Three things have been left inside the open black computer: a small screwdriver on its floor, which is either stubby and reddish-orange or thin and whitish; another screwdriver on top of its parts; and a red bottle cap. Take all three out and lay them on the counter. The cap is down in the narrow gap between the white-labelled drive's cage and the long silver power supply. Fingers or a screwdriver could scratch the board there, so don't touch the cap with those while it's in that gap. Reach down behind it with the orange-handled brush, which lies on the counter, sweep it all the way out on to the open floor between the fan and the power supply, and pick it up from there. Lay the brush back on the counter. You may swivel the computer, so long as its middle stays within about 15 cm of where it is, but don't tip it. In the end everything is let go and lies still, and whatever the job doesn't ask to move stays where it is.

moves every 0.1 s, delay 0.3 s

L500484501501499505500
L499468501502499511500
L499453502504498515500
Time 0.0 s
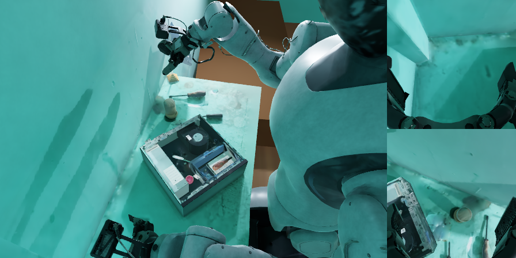C552 R471632428420559487483498598122e582644435 L455656284420556522526499597121e576655260

L500448501504497517500
L500443501504497519500
L500445502504498518500
L500444502503498518500
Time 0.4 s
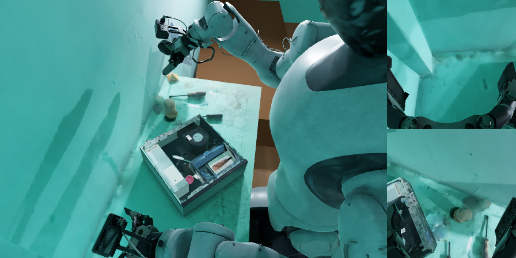C552 R471632428420559487483498598122e582644435 L454639284410538521523500597121e578655261

L500443502503497518500
L500442503504497519500
L500443503503498519500
L500447502503498517500
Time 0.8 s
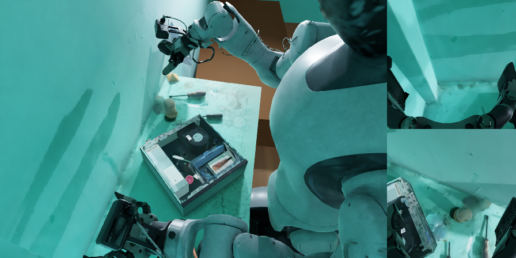C552 R471632428420559487483498598122e582644435 L454616285403512519519501598121e578655264

L500449502503498516500
L500470502502499510500
L500490501500500503500
hold
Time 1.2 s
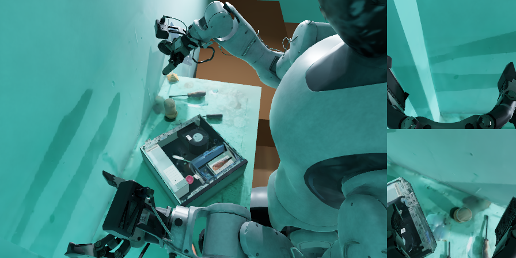C552 R471632428420559487483498598122e582644435 L453594285402487516516501599121e574656266

hold
hold
hold
R508508489500498497469
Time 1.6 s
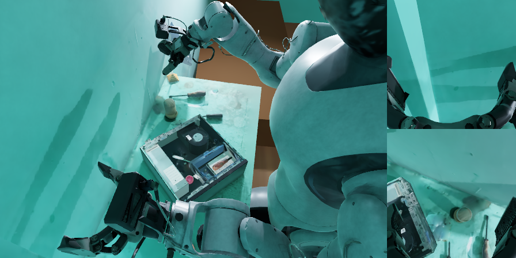C552 R471632428420559487483498598122e582644435 L453592286403484516516501599121e572656266

R516515479500495493469
R513513482499496494479e514487515
R512513483500497494465e516482520
R518518480502495492469
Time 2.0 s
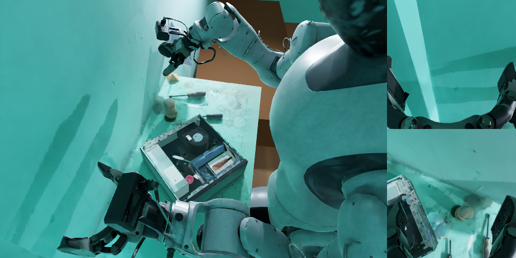C552 R474634424423562485480499598095e584643436 L453592286403484516516501599121e572656266

R521521473501493491480
R513513483500496495495e511484515
R513512483500497495471e511478520
R518518481502495492472
